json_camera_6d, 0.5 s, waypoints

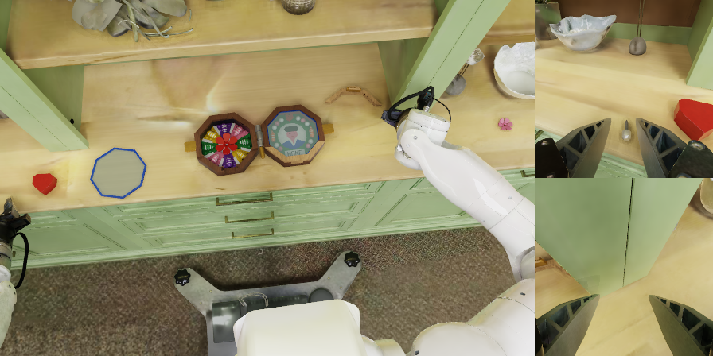R 360 -142 1071, 26 -26 93, 92 35 -16, 56. L -649 68 1037, -33 -60 72, 92 -36 13, 26. Camera 1233, 0 -34 -94
{"right": {"position": [0.360, -0.142, 1.071], "rotation": [0.287, -0.901, -0.326, 0.923, 0.351, -0.157], "gripper": 0.056}, "left": {"position": [-0.649, 0.068, 1.037], "rotation": [-0.181, -0.712, -0.679, 0.925, -0.358, 0.129], "gripper": 0.026}}

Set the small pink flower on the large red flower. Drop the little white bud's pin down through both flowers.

{"right": {"position": [0.556, -0.160, 1.076], "rotation": [0.543, -0.730, -0.414, 0.701, 0.666, -0.255], "gripper": 0.055}, "left": {"position": [-0.649, 0.068, 1.037], "rotation": [-0.180, -0.711, -0.680, 0.925, -0.357, 0.128], "gripper": 0.027}}
